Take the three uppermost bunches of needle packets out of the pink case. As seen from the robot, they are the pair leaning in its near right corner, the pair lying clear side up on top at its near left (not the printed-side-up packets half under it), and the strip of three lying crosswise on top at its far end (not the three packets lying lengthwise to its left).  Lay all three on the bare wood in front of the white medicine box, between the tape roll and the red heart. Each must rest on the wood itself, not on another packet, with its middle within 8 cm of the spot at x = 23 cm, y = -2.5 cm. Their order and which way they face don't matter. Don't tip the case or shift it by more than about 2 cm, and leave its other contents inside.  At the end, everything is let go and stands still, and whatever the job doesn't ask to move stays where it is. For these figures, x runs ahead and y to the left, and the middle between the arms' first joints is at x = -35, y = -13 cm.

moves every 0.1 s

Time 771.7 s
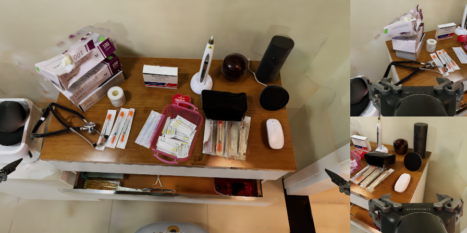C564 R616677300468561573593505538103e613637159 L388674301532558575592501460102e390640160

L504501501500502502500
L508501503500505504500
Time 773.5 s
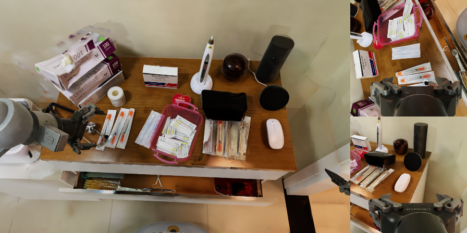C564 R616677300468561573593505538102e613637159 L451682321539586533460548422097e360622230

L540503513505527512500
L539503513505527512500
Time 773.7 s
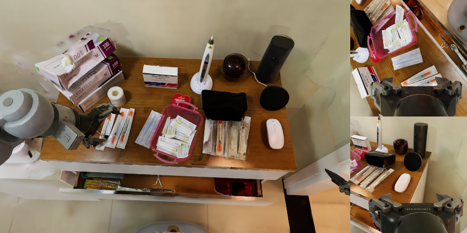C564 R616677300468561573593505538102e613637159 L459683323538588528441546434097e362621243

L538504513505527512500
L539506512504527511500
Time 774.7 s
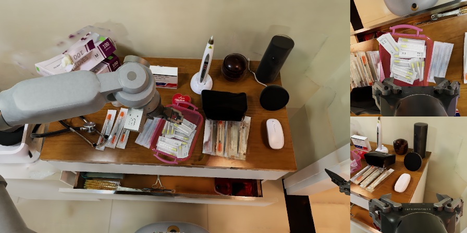C564 R616677300468561573593505538102e613637159 L498692332521597513406516531093e396609293

L529510511504523509500
L524509509503519507500
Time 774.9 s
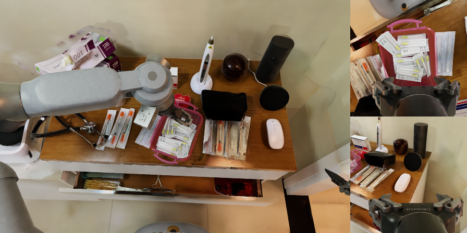C564 R616677300468561573593505538102e613637159 L504694334517598513412509546093e403608298

L516506507502513505500
L511505505501508503500e517491507
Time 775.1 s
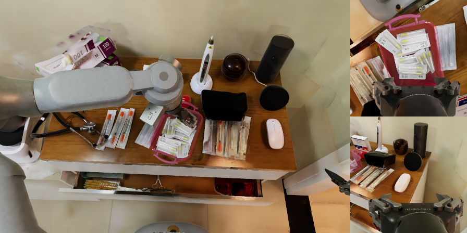C564 R616677300468561573593505538102e613637159 L507695335515598512416506554093e408607301

L505502504500503501500e509491503
L500500503
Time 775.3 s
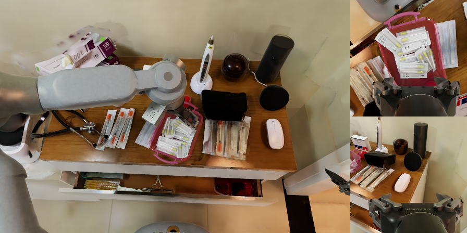C564 R616677300468561573593505538102e613637159 L508696335515598512417506555093e409605301

hold
hold
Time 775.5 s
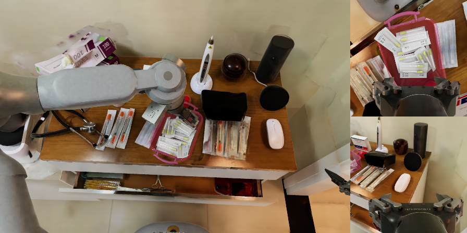C564 R616677300468561573593505538102e613637159 L508696335515598512417506555093e409606301

hold
L500506500
L501512500
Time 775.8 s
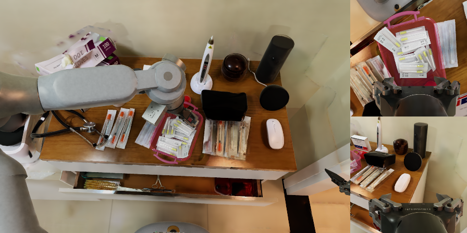C564 R616677300468561573593505538102e613637159 L508697336515598512417506555093e410606301

L501525500
L502533500e507507505
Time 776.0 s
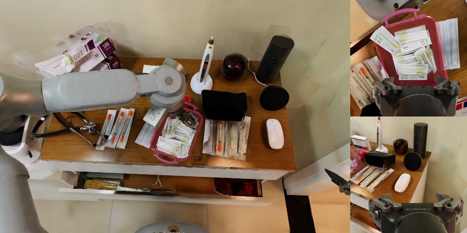C564 R616677300468561573593505538102e613637159 L508702336515598512417506555093e410608302

L502529499e508501504
L500520501
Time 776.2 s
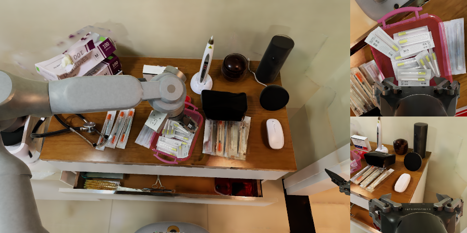C564 R616677300468561573593505538102e613637159 L508708336515598512417506555093e412609303

L501513503
L501512500
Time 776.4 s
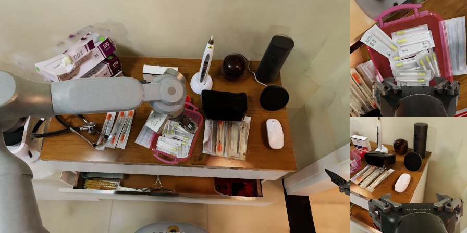C564 R616677300468561573593505538102e613637159 L508710336515598512417506555093e412610303

L501506500e505493501
L501502501e505491501
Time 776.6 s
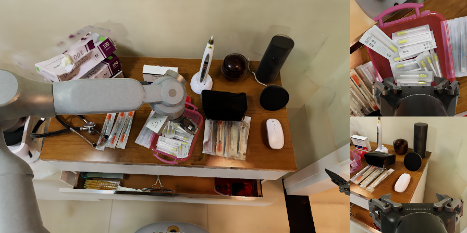C564 R616677300468561573593505538102e613637159 L509711336515598512417506555093e413609303

L500500502501500501495
L501500501501500500495
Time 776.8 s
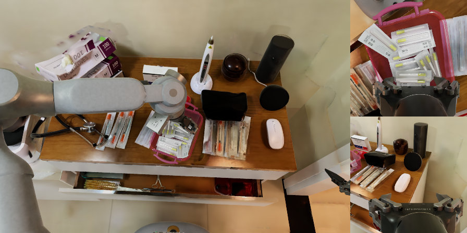C564 R616677300468561573593505538102e613637159 L509711336514598512417505555091e413608303

L500500500500500500492
L500500499500500500492
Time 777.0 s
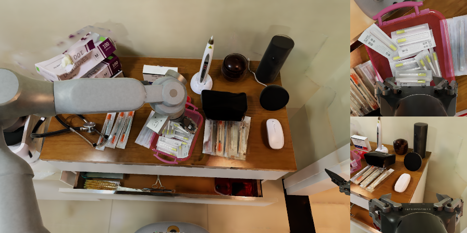C564 R616677300468561573593505538102e613637159 L509711336514598512417505555086e413608303

L500500500500500500492
L500500500500500500492
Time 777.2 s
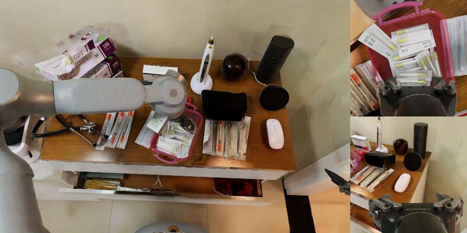C564 R616677300468561573593505538102e613637159 L509711336514598512417505555082e413608303

L500500500500500500492
L500500500500500500495
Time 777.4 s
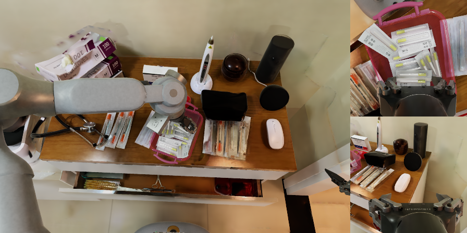C564 R616677300468561573593505538102e613637159 L509711336514598512417505555081e413608303

L500500500500500500495
L500500500500500500506
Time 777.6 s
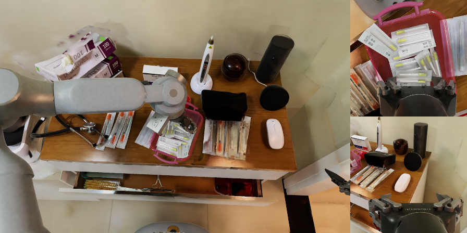C564 R616677300468561573593505538102e613637159 L509711336514598512417505555081e413608303

hold
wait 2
L500495500
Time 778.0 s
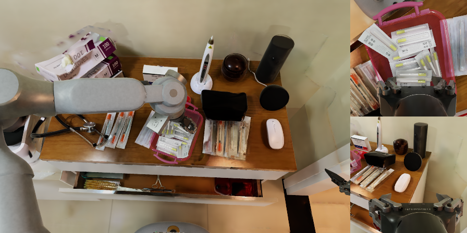C564 R616677300468561573593505538102e613637159 L509711336514598512417506555081e413608303

L500491499
L500479499
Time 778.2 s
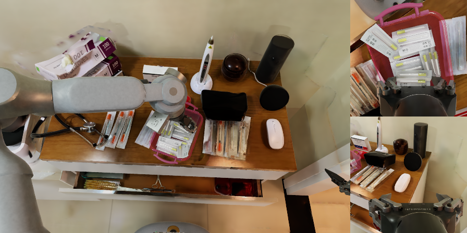C564 R616677300468561573593505538102e613637159 L508709336514598512416506555081e413606303

L500471498e500470493
L500463500e501464491
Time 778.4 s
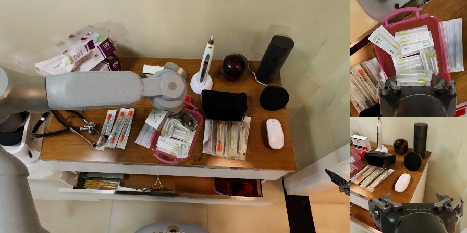C564 R616677300468561573593505538102e613637159 L508702336515598512416506554081e413600301

L499461500
L499472499
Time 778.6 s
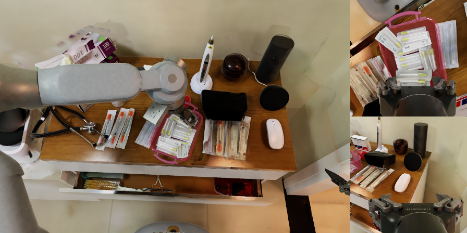C564 R616677300468561573593505538102e613637159 L508695335514598512416506555081e413595300

L500481500
L499493499
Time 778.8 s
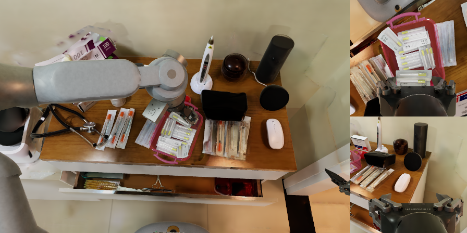C564 R616677300468561573593505538102e613637159 L508692335514598512416506555081e413593299

L500497500e502492498
Le502493498
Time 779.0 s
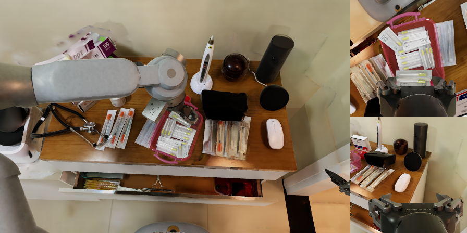C564 R616677300468561573593505538102e613637159 L508692335515598512416506555081e413592298

hold
hold
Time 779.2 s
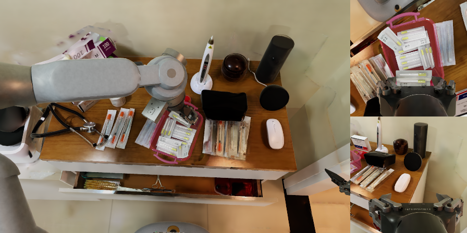C564 R616677300468561573593505538102e613637159 L508691335514598512416505555081e413591298

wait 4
L497500503501499499500
L494500507502497499500
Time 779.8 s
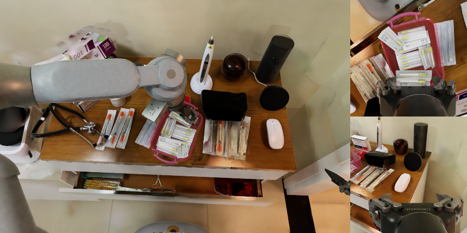C564 R616677300468561573593505538102e613637159 L508691336515598513416506554081e412591298

L487499517505494498500
L482499524507491497500
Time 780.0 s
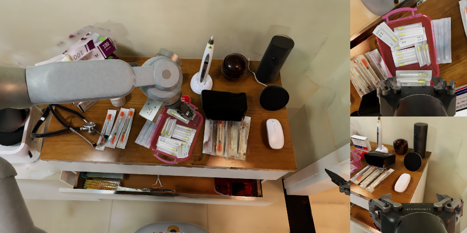C564 R616677300468561573593505538102e613637159 L505691340516597518413505550081e410592297

L473500532507487497500e483498490
L469501537507485497500e484498490
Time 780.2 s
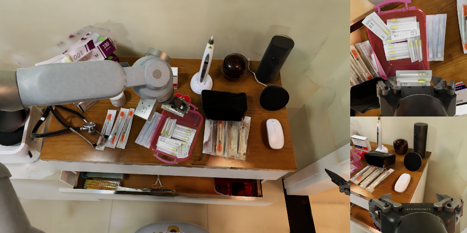C564 R616677300468561573593505538102e613637159 L502691345517596523410505544081e407592296

L464500544502483499500
L463501546496482500500
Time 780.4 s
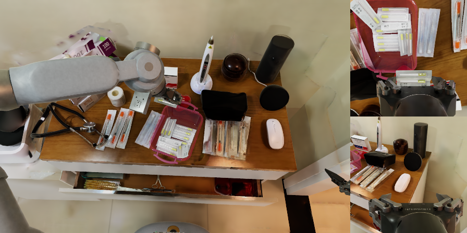C564 R616677300468561573593505538102e613637159 L493692355514596526405506531081e405592295

L464508548491483502500
L466515545487484503500
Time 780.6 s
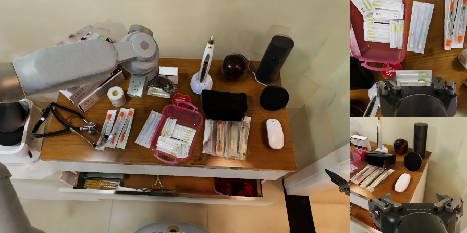C564 R616677300468561573593505538102e613637159 L487694362510598519402506520081e408593297

L475531535490487503500
L481541526495491502500
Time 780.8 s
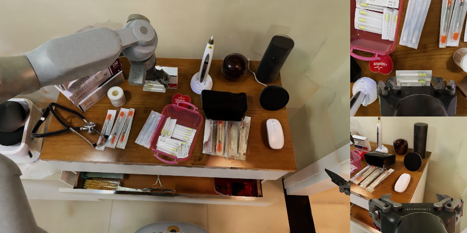C564 R616677300468561573593505538102e613637159 L483700369507599514401506512081e412597300

L490542510497496501500
L495533505
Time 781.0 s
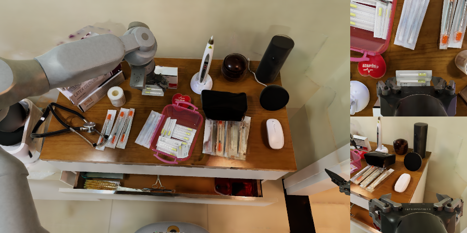C564 R616677300468561573593505538102e613637159 L481709370506599512401505509081e414601302

L499520503
L499514501e504501502
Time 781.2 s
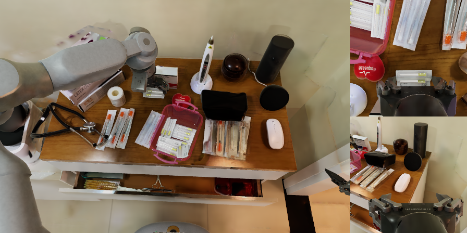C564 R616677300468561573593505538102e613637159 L482713370506599512401505509081e414603303

L498506502e503496501
L497501502
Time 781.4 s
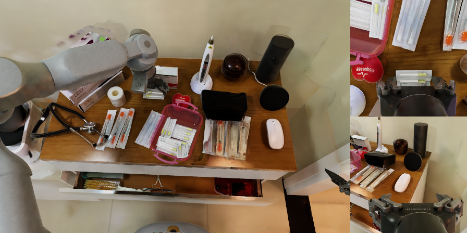C564 R616677300468561573593505538102e613637159 L481714370506599512401505509081e415602303

L498499503
L499499502
L499499502
L499499502
hold
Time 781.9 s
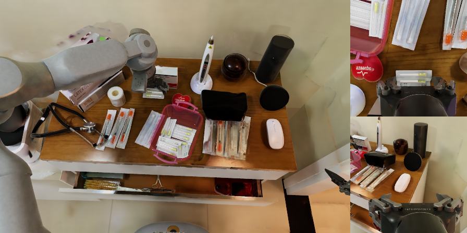C564 R616677300468561573593505538102e613637159 L481714370506599512401505509081e415602303

hold
hold
hold
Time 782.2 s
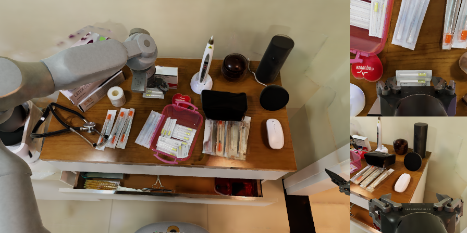C564 R616677300468561573593505538102e613637159 L481713371506599512401505509081e415602303

L500500500500500500514
L500500500500500500511
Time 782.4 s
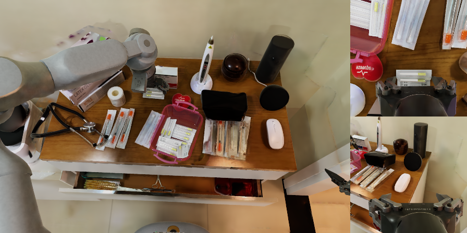C564 R616677300468561573593505538102e613637159 L481713371506599512401505509087e415602303

L500500500500500500508
hold
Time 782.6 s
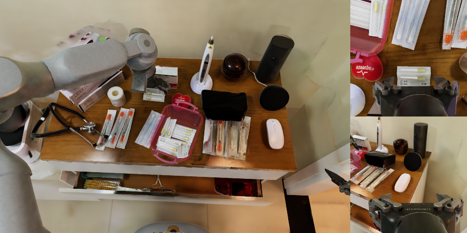C564 R616677300468561573593505538102e613637159 L481713371506599512401505509092e415602303

hold
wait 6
L500494500
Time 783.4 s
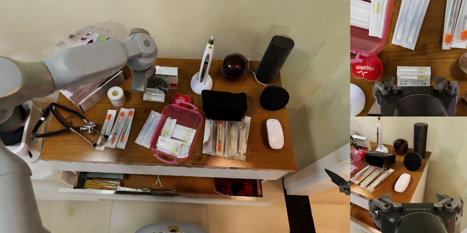C564 R616677300468561573593505538102e613637159 L481713371506599512401505509092e415602303

L500488500
L500474500
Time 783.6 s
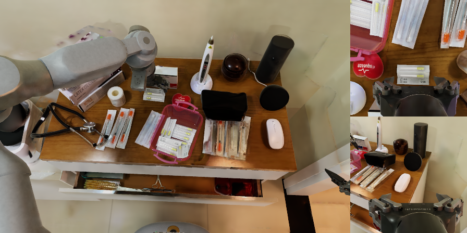C564 R616677300468561573593505538102e613637159 L481710371506599512400505509092e415600302

L501464499
L505450493501500498500
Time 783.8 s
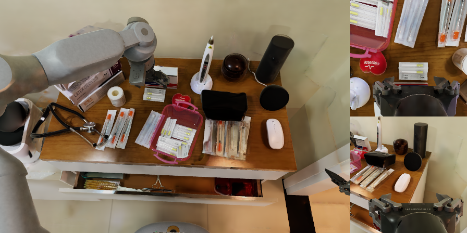C564 R616677300468561573593505538102e613637159 L481702370506599512400505509092e414596301

L509444484500499497500
L518459465500498493495
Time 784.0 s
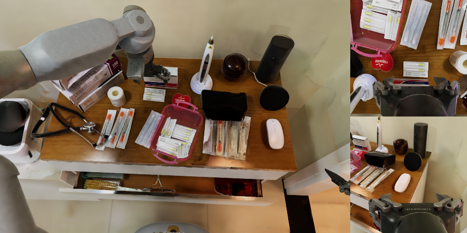C564 R616677300468561573593505538102e613637159 L483691367509599513401508507091e411590297

L526477450499497490495
L528496436495497491492
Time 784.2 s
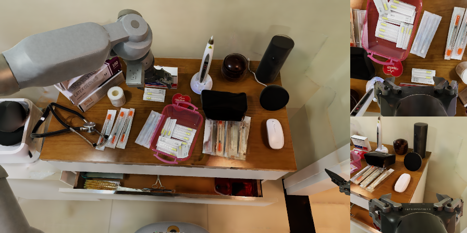C564 R616677300468561573593505538102e613637159 L488687356516598512401516503087e406588294

L530500436494497492492
L528504438489496493492
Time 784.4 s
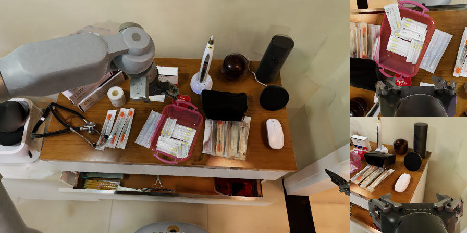C564 R616677300468561573593505538102e613637159 L494687344521598507402521499082e404587292

L526505440484496495492
L524505448482497497492
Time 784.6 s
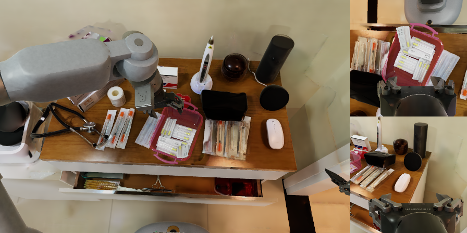C564 R616677300468561573593505538102e613637159 L499688332524597495403524493077e405588292

L523505451480497497492
L518504461483497498492
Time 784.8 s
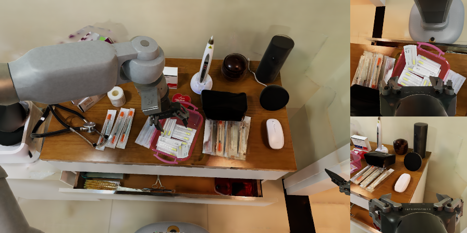C564 R616677300468561573593505538102e613637159 L504689322526595482404524487072e407589294

L514503471487497499492
L511502480491498499492
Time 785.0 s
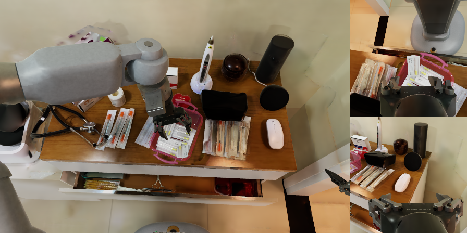C564 R616677300468561573593505538102e613637159 L506689316527593475404523484067e409590296

L507502487494499499492e502509505
L503501494497499500492
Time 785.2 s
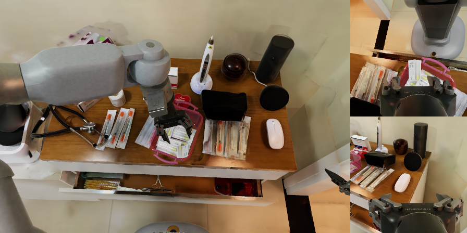C564 R616677300468561573593505538102e613637159 L507690314527592472404523483062e409591296

L502500498499499500492
L501500500500500500492
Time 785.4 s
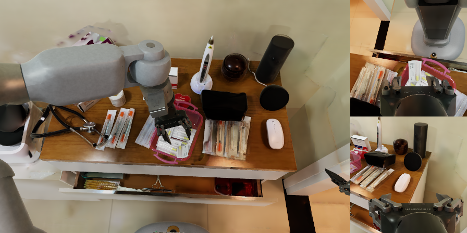C564 R616677300468561573593505538102e613637159 L507690314527592471404523482057e409591297

L501500500500500499492
L500500500500500499492
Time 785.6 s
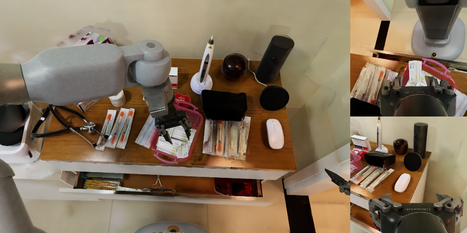C564 R616677300468561573593505538102e613637159 L507690314527592471404523482052e409591297

L500500500500500500492
L500500499500500500493
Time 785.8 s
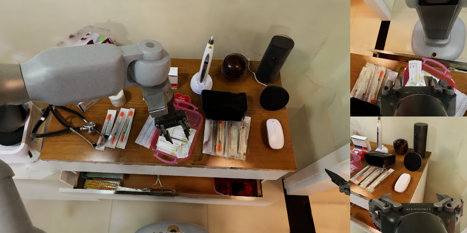C564 R616677300468561573593505538102e613637159 L507690314527592471404523482047e409591297

L500500499500500500495
hold
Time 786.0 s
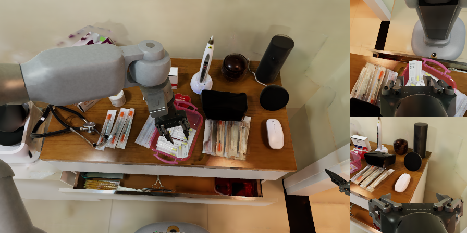C564 R616677300468561573593505538102e613637159 L507690314527592471404523482044e409591297

hold
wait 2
L501506499
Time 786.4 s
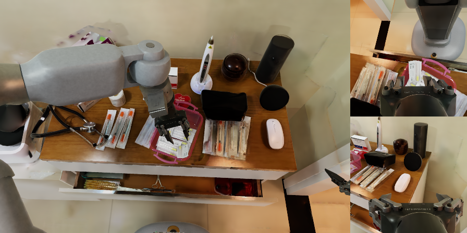C564 R616677300468561573593505538102e613637159 L507690314528592472404523482044e409592297

L502512499
L503524496
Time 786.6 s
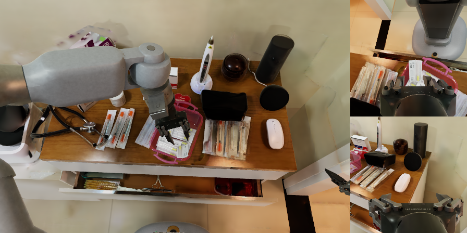C564 R616677300468561573593505538102e613637159 L508693314528592472405524482044e409593297

L504532495
L503529493
